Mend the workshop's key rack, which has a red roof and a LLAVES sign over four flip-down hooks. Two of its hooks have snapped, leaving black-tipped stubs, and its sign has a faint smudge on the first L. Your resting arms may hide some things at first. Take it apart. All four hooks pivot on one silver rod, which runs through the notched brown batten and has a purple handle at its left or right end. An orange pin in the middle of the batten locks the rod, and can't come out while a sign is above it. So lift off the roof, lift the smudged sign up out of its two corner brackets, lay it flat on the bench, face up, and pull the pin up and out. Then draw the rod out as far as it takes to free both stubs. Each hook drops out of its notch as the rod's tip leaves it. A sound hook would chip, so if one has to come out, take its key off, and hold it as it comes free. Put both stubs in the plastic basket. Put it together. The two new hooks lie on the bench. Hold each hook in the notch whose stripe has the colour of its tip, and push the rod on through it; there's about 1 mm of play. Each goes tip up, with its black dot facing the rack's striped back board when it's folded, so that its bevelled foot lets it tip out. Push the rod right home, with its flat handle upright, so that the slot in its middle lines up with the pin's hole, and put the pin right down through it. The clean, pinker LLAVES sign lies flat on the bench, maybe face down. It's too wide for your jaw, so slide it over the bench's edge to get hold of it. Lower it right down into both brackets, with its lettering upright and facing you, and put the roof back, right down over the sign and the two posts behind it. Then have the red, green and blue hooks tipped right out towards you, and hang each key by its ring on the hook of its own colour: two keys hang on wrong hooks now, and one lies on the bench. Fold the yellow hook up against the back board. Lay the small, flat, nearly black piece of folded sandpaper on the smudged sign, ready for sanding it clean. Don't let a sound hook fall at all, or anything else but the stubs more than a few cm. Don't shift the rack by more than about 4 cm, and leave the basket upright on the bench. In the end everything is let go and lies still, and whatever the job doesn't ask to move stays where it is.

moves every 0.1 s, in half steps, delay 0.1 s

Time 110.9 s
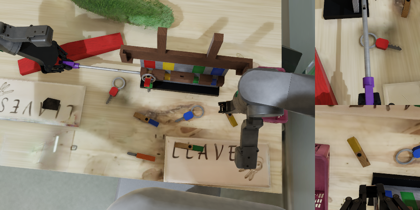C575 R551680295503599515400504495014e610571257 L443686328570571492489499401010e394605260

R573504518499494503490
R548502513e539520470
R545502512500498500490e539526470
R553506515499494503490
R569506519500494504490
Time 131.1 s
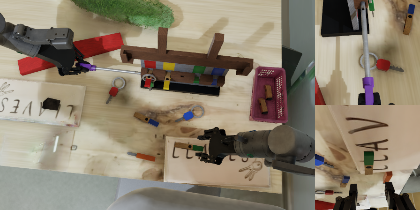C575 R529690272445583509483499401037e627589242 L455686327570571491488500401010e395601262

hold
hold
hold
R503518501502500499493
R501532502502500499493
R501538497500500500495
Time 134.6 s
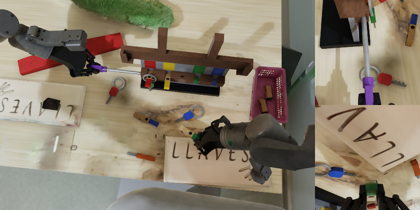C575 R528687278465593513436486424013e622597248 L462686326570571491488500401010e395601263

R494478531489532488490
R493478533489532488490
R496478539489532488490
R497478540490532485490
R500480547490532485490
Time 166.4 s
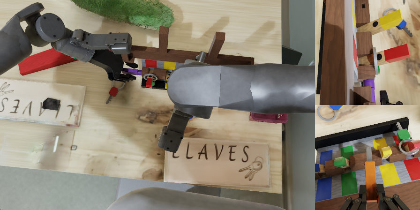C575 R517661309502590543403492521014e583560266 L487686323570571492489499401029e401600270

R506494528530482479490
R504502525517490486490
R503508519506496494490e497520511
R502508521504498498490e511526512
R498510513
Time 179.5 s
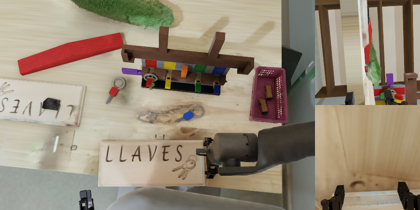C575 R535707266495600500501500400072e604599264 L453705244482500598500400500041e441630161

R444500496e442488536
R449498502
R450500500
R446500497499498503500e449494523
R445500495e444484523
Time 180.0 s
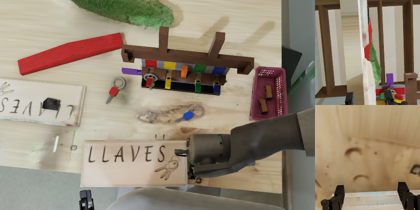C575 R522707265494600499501499400072e593600270 L453705244482500598500400500041e441630161

R451498501502498504500
R450498500501500506500
R445498495499500507500e461496512
R444498494499500507500e456494512
R448500501501498506500
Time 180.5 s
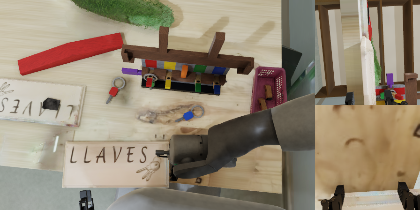C575 R510707264490599499501500400072e583599273 L453705244482500598500400500041e441630161

R449500498501498506500
R445498495499500507500
R446498493499500507500
R464498497
R468498495
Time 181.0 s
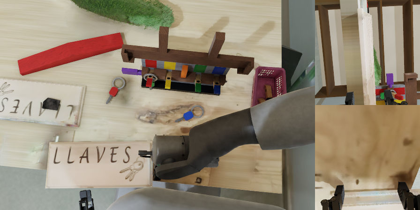C575 R499707264486599500501500400072e576601275 L453705244482500598500400500041e441630161

R466500496500500504500
R463498495
R478498496
R480498497499500503500
R482500496
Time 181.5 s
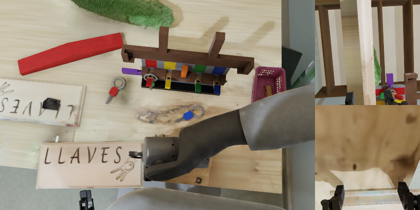C575 R494707264484599500501501400072e572603275 L453705244482500598500400500041e441630161

R479498495
R479498495497500504500
R479498495
R479498495
R482498496
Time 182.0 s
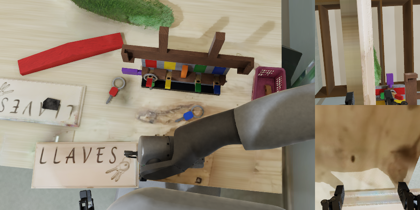C575 R490707264482598499501500400072e570604275 L453705244482500598500400500041e441630161

R489498497
R494498497e505510497
R495498496e505508497
R495500496
hold
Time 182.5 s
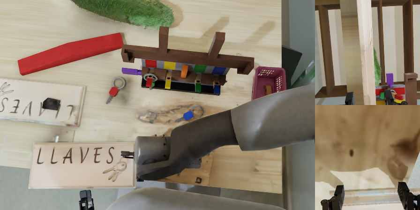C575 R489707264482598499501499400072e571605275 L453705244482500598500400500041e441630161

hold
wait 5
R522478499501502502500 L496500509
R543458500 L493500517
R555448500500504500500 L493500522
R562460505501510497500 L492500523
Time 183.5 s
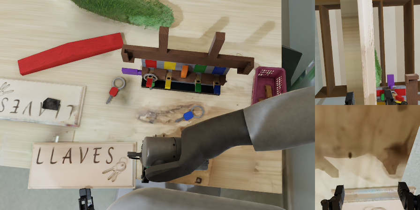C575 R495700263481598499499499400072e577601274 L452705246482501598499400501041e440630161

R569474511501516497500e557454492 L492498523
R573482513499518498500e555450489 L492498523
R577486517500518496500 L492498523
R577488517500520496500 L490498524
R576490514499520498500 L492498523
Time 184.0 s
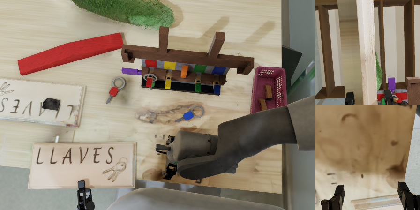C575 R512695266483599502484499401072e592592271 L450705252482501598499400501041e439631162

R576490514499522498500e558464473 L494500514500502500460
R577490513498522496500e553460472 L497500506500502500460
R577490516500520496500 L496500502500500500472
R576490514498522496500 L497502499500500500484
R576490514498522496500 L497502499500500500484
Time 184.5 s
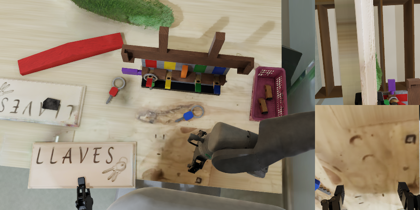C575 R530693270486599504467499406072e606586263 L450705253483500598499400500017e438631163

R576490514498522496500 L497500499500500500484
R575490512499522498500 L498500501
R575490512499522498500 Le508500498
R570490512498520496500e541480453
R545492508501512497500
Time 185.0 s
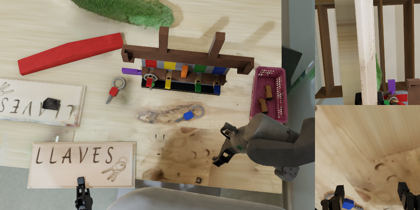C575 R548690273489599505450499413072e618582252 L449705254483500598500400500017e438631163

R538494507501510497500
R537496505499510498500
R537496505499510498500
R530496505499510498500
R524496503500508500500
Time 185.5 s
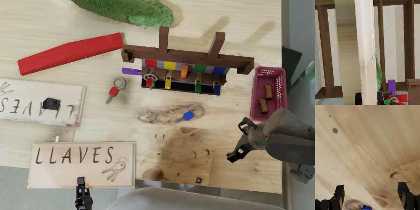C575 R556689275491599506443500418072e623580246 L449705254483500598500400500017e439631163

R520498503
R519498501499504498500
R519498501499506498500
R518498504499506498500
R517500502499506498500
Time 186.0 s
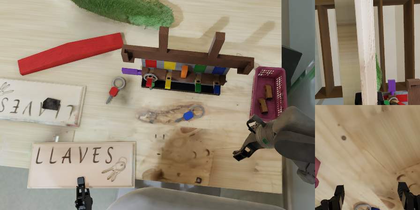C575 R560688275492599507440500420072e625580243 L449705254482500598500400500017e439631162

R512500501
R506500499
hold
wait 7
L502470499
L502440499
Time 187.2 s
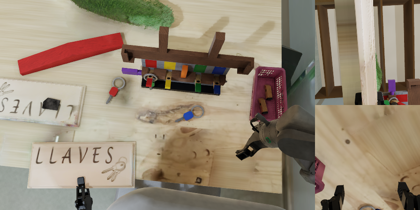C575 R561688276492599506439500421072e626579242 L450704253482502598499400501017e436630163

L497424540512514498490
L494426582521526498490
L491424607526532497490
L494424608528532497490e450520534
L491424607528532497490e457526539
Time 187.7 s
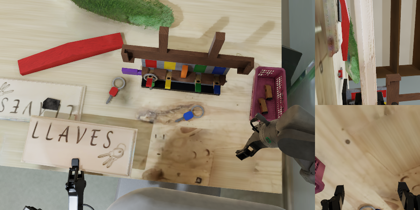C575 R561688275492599506439500421072e626579242 L449687270503488599494401488017e425628166

L489426606528530497490
L490424608528532497490
L491424607528532497490
L490422605528532497490e460540574
L490424605528532497490e469544578
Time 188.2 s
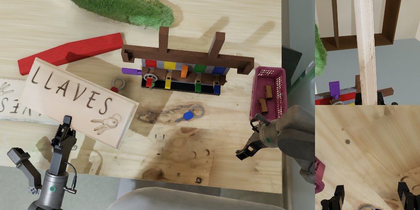C575 R561688275492599506439500421072e626579242 L448671295529468590483406472017e413635181

L493424601529530498490
L498424598527530499490
L515422583527532499490
L531420570527532499490e490532592
L554424550524534503490e501530579
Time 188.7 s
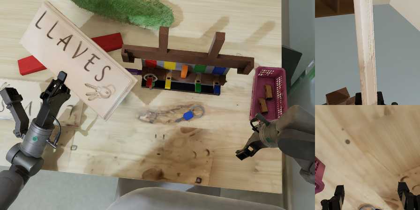C575 R561688276492599506439500421072e626579242 L451655316553451570472413460017e407644203

L564422538524532503490
L577422525524532503490
L588422516525532505490
L592422512523534506490
L592420510523534506490
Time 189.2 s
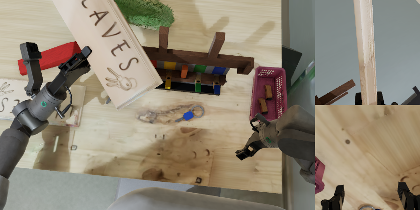C575 R561688276492599506439500421072e626579242 L472639321572444541463419455017e408648222

L592422510523534506490e529516584
L590424511523534506490e537516589
L577432509524530510490
L566442505525526514490
L536462503515514508490
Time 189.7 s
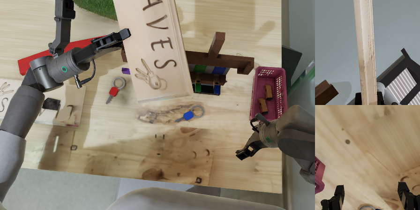C575 R561688276492599506439500421072e626579242 L494625322585449509458423452017e413649241

L528470501517514511490
L536478495519518519490
L536472495524518523490
L530478493525518525490
L526484493525516525490
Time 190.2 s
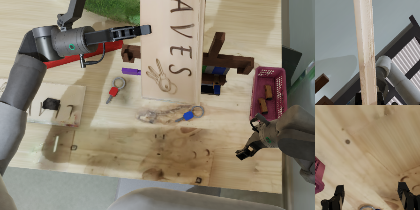C575 R561688275492599506439500421072e626579242 L503623321593466488465423446017e413643255

L525484491525516525490
L521488489524514528490e481440549
L518490491524514528490e479434545
L517496489525514530490
L517496489524514528490
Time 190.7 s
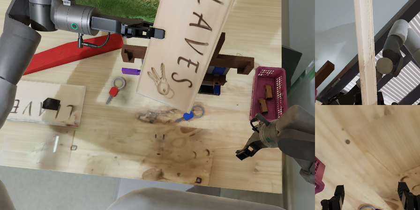C575 R561688275492599506439500421072e626579242 L509624318596496472478427435017e411631266

L516492487526512527490
L516492487526512527490e491436534
L516492487524514528490e491430534
L514496488525514530490
L516494487524514528490
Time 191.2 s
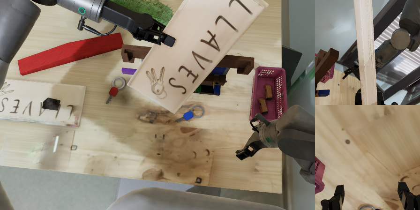C575 R561688275492599506439500421072e626579242 L512626315589528465489437423017e410618274

L517492486524514528490
L517492489524512528490e509434529
L517492489523512526490e510426527
L511494492525514530490
L512496493527514529490
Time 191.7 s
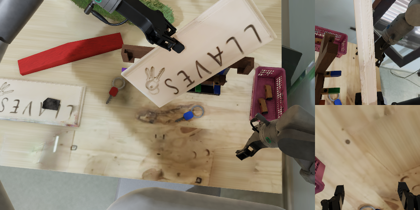C575 R561688275492599506439500421072e626579242 L516628313574558465496452412017e414604281

L515490490526514527490
L513492491524512528490e524426519
L512492493524512528490e526418515
L508492498527512529490
L506492499527512529490
